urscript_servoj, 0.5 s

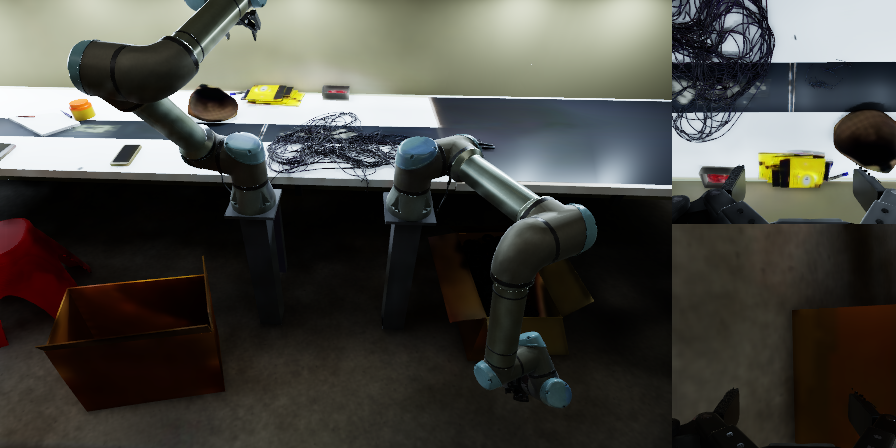R joints -64 -2 79 -132 -74 -69, -308 -638 154, 63 0 -78, 78 0 63, 88. L joints 73 -128 112 -105 -83 -14, 372 322 1044, 50 -1 -87, 0 100 -1, 87. Camera -1049 -74 1419, 77 4 -64, 5 -100 0
servoj([-1.1225, -0.0328, 1.3752, -2.2970, -1.2982, -1.1992]) # right
rq_move(0) # right
servoj([1.2813, -2.2270, 1.9608, -1.8259, -1.4436, -0.2425]) # left
rq_move(1) # left

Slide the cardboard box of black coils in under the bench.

servoj([-1.1199, -0.0317, 1.3801, -2.2846, -1.2909, -1.2014]) # right
